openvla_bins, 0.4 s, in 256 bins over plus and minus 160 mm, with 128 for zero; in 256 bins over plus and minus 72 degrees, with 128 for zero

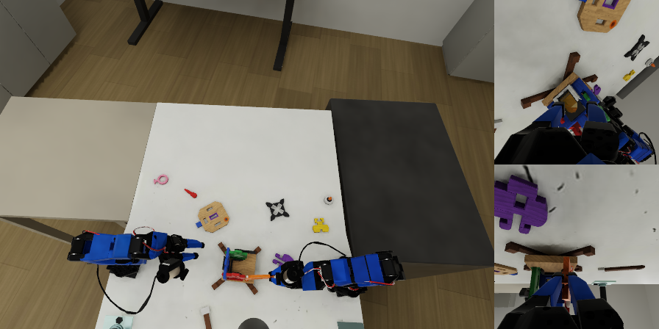R 73 315 699, -76 33 56, 3 88 -48, 6. L -136 230 698, 75 29 60, 47 -87 -16, 28. Camera 824, 2 -47 -88

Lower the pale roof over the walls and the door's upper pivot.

128 128 128 128 128 128 0 120 99 168 93 106 72 61
